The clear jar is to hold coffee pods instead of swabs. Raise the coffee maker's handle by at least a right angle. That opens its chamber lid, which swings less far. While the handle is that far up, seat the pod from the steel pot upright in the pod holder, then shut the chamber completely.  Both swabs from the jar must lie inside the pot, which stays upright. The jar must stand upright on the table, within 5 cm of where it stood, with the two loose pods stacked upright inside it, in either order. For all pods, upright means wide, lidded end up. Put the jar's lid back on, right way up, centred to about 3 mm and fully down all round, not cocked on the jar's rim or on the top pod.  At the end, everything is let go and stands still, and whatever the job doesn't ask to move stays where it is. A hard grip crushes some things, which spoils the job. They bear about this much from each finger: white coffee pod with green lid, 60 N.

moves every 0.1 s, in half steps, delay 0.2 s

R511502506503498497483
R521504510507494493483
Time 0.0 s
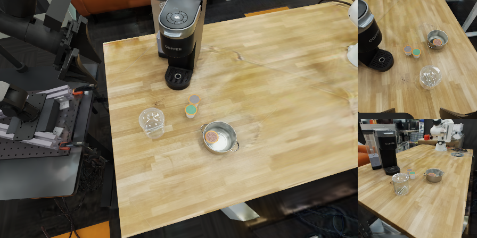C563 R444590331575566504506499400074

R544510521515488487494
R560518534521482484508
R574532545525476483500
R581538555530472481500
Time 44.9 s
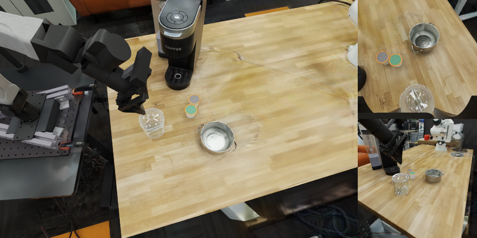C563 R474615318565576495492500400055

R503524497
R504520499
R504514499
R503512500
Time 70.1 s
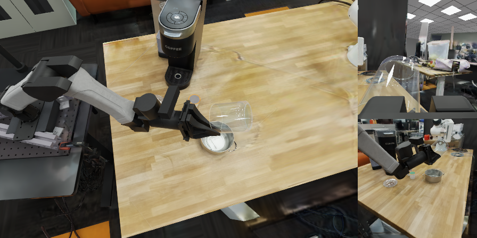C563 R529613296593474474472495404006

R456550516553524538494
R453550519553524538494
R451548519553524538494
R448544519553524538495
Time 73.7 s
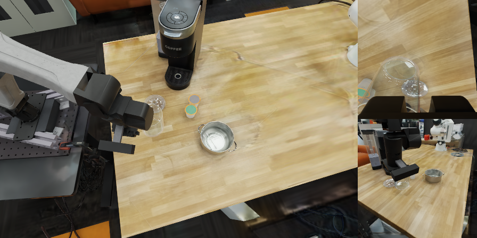C563 R465630322508596526401504516006

R496552507507504510495
R493554507506502511495
R496554507506502511495
R496554507506502511495
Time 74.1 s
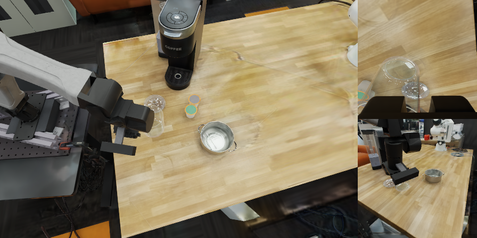C563 R466633322509596527402504517006

R493550507506502511495
R490544507507502513495
R489538509506502511495
R490538507506502511495
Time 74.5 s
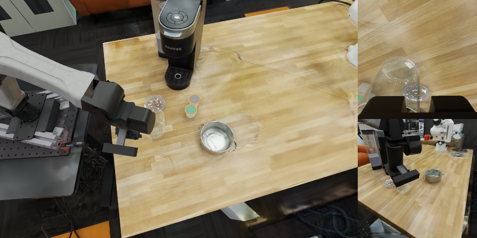C563 R466635322509596527402505517006

R490538507507502513495
R492536509507502513495
R492530509506502511495
R493516504504502507495
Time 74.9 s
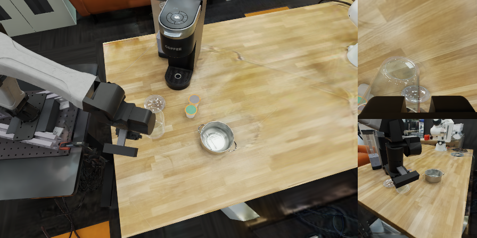C563 R466637322508596527402503517006

R496502504
R497498503
R496498501
R496498501
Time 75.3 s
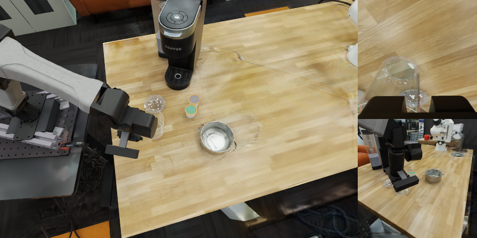C563 R465640323505596529402499518006

R496500501
hold
hold
hold
hold
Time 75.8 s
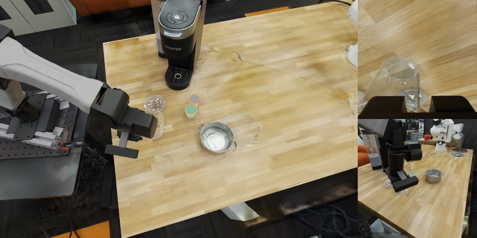C563 R465640323504595530402499518006

hold
R501498499499500499540
R501498499499500499540
R501498499499500499540
R501496499499500499532
R501498499499500499513
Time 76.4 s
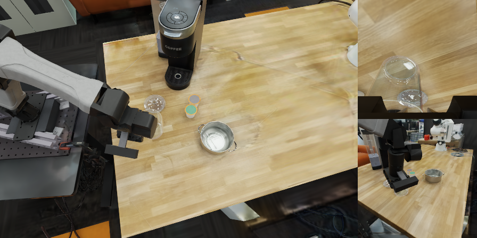C563 R465640323504595530402498518043

R501498499499500499507
hold
R501496499
R501496499
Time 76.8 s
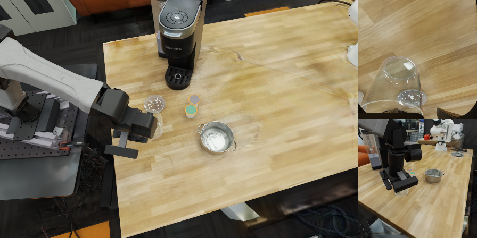C563 R465641323504595530402498518064

R501496499
R504480499
R507462501
R510438501
R513420501500498497500
R517418500494486492500
R516426504491472486500
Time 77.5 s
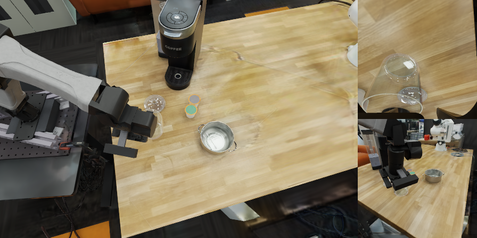C563 R465637323504595530402498519064

R516454510484450479500
R516480510479432473500
R518500510474422469500
R524512504471416466500
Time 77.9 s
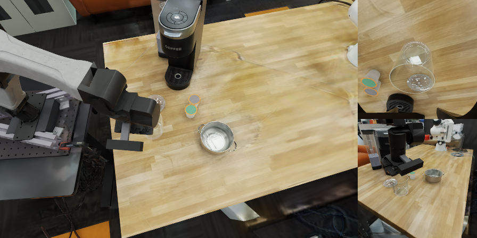C563 R470625323511596527401510506064

R533520498469414463500
R541524495469414461500
R544526495467412459500
R545526497467412459500
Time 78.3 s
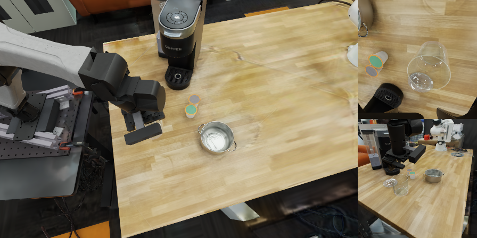C563 R473622325520596522409526468064

R548524497467412459500
R551524497467412456500
R552522498467412456500
R552522498467412456500
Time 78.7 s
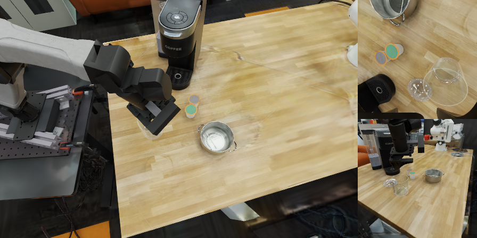C563 R478623326531593520436536432064

R551522502470412456500
R551522505471410458500
R548524508471410458500
R544526510471410458500
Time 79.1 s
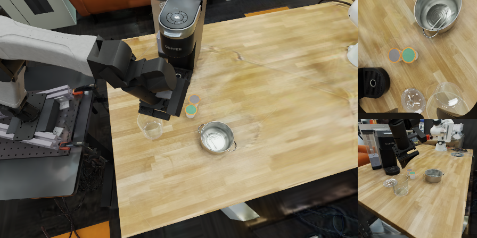C563 R484622326542588521477533409064

R544528512470410459500
R543526514470410459500
R554534514471412458500
R562548517473414459500
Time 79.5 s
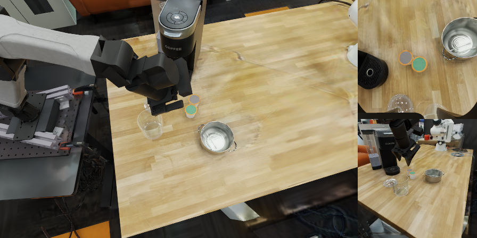C563 R490623327549582529521521405064

R567578518480436472500
R571596519487454482500
R568594519491472489500
R564582518494482492500
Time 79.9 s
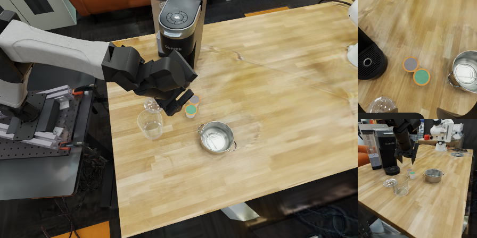C563 R497628328551577538555505417064

R547552512497488492500
R533526510499492493500
R520512506500494494500
R517510506500494494500
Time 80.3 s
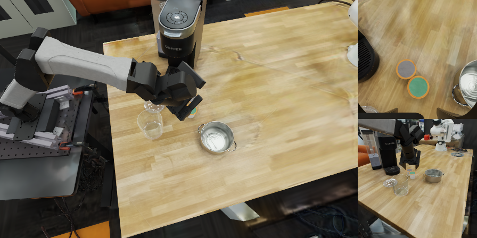C563 R504639330549577540561502421064

R514516506500494497500
R511518506
R509518506
R501518504
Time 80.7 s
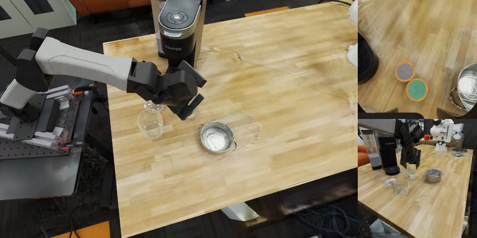C563 R505638330551576541562501421064

R499512504
R500506503
hold
hold
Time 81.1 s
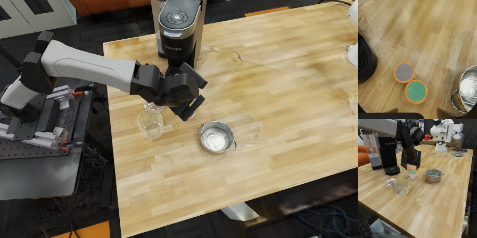C563 R506640330550576542563501423064

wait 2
R507506507
R514514517
R520526525
R523532528
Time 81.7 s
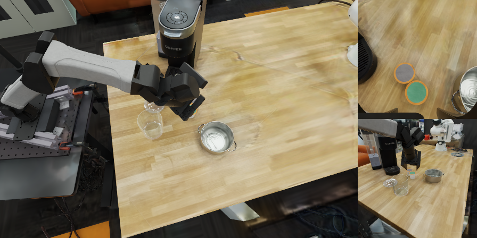C563 R507641331550576542564501423064

R519530524
R514526511
R510520501499506501500
R510516493497508500500
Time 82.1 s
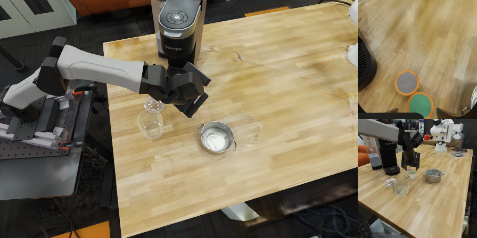C563 R510646336549576544566501425064

R511512491499508499500
R508514491497508500500
R508516491497508500500
R506520491499506501500
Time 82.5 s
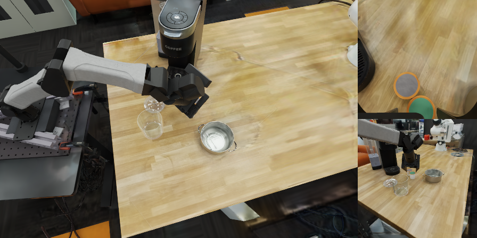C563 R511648337549575544566501425064

R506520491499506501500
R506514491499506501500
R506506491497506500500
R504498493497506500500
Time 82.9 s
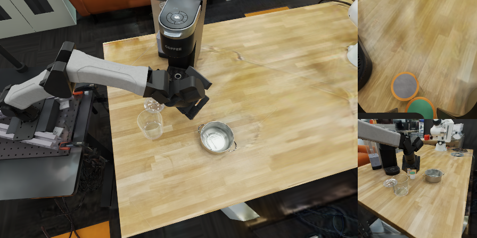C563 R511651337549575544566501425064

R503496491497506500500
R503496491497506500500
R503498491497506500500
R503496491497506500500
R503496494
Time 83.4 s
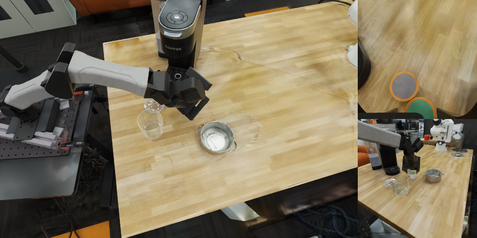C563 R512652337549576543566501425064

R501496496
R501496499
R501496499
R500496500
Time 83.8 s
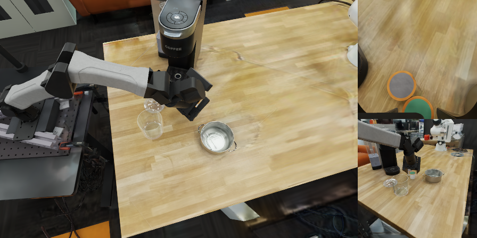C563 R512652336550576541564500423064

R500496500
R500496500
R500496500
R500496500
R500496500
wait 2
R500496500501500499495
R499496501501500499495
R499496501500500500490
R497498500501500501490
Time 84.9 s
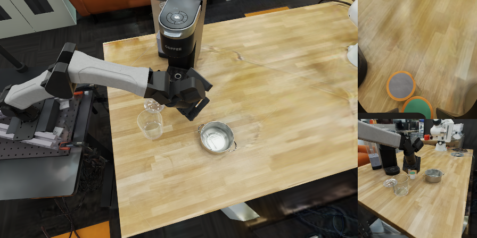C563 R512652336550576541564500423059

R496498501501500501495
R496498501501500501490
R496498501501500501495
R497498500501500501495
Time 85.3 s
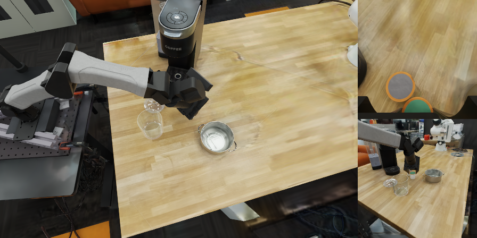C563 R512652336550576541564500423049

R500480500501500499490
R503464500500500494495
R508428500500500489495
R513396498501500482495
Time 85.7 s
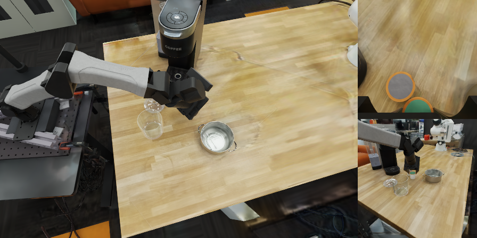C563 R512652336550576541563500423048

R501378490500510483505
R486374480501518487500
R464392471501530496500
R453410465501540504500
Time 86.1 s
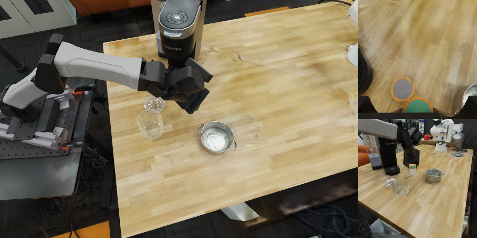C563 R512638336555573541562496422048

R440432455500548511500
R433444448502554516500
R423462447500556520500
R418474444500556523500
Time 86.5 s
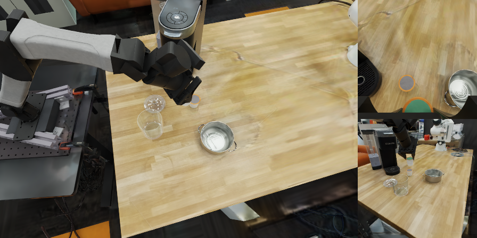C563 R504622333561572532549497413048

R439490457499544518500
R436504457497544520500
R433514457496544521500
R436518462496538521500
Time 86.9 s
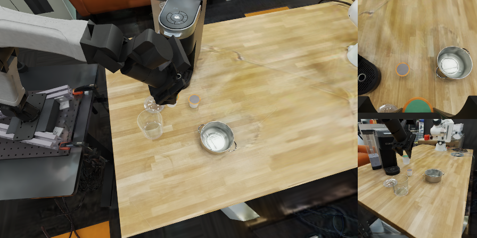C563 R494615327562576518527501404048

R445512462496534518500
R453508465497530514500
R455510466497528514500
R456510471496526513500
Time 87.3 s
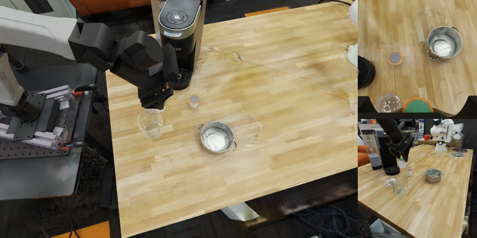C563 R485617323557582508511502401048

R469508478496520510500
R476512482497516509500
R482514485497512506500
R483518483497510506500
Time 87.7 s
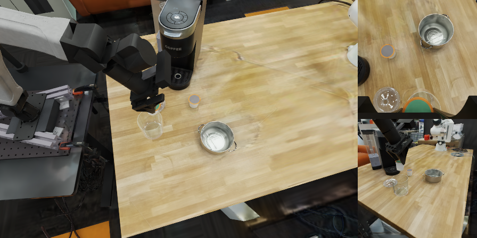C563 R479618321553585502501502400048

R484516482497510506500
R490512482497510503500
R491510483496510501500
R496506487497508500500
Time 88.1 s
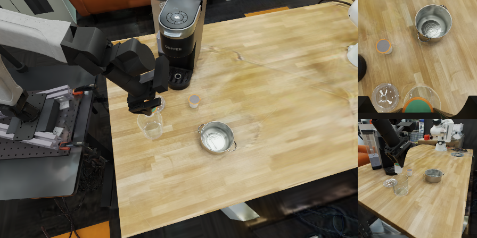C563 R476621320550587500497502400048

R503500489496506499500
R508496489497504497500
R507496490
R507494490
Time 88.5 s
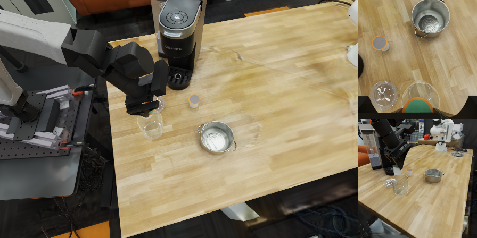C563 R474622319548588499495502400048

R507496490
R508496491
R507496493
R507496496
R506496497
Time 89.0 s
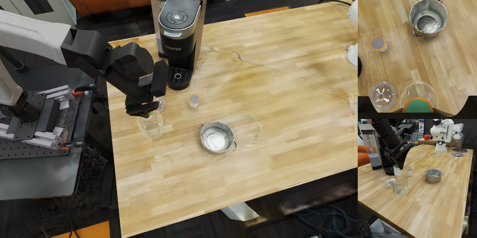C563 R475622318548587498494501400048

R504496499
R504496501
R504496501
R503498500
hold
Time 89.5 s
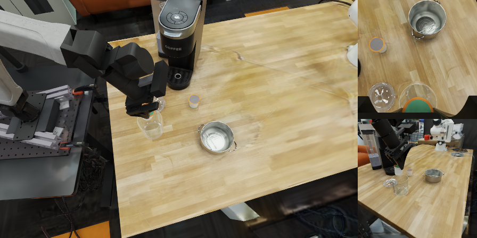C563 R475622318549587497493500400048

hold
hold
R501520499
R504536499
R503560497
